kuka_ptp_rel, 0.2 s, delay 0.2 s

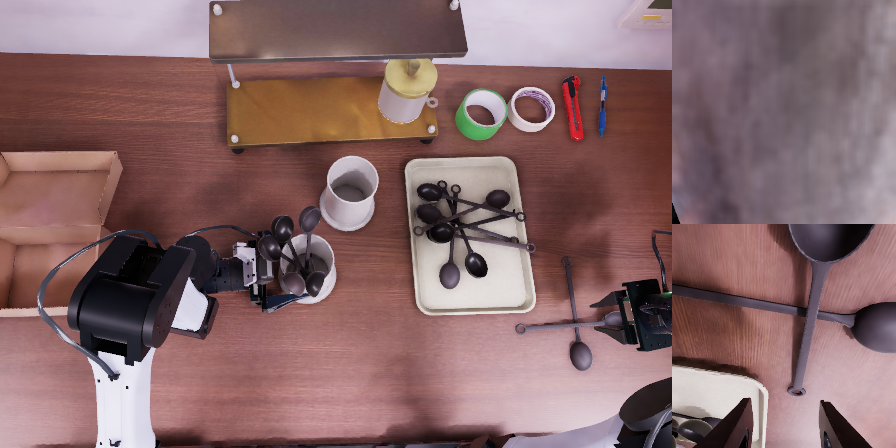R joints -53 115 86 -74 -14 28, 230 -479 84, 6 33 -94, -99 -12 -10, 34. L joints -13 138 38 88 73 11, 313 16 51, 8 -100 -5, -100 -8 0, 84. Camera 150 2 864, 29 -5 -96, -1 -100 5

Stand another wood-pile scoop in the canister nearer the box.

R: PTP_REL {A1 -0.50, A2 1.73, A3 2.26, A4 -1.46, A5 0.74, A6 0.43}
R: GRIP(33.5)
L: GRIP(70.1)
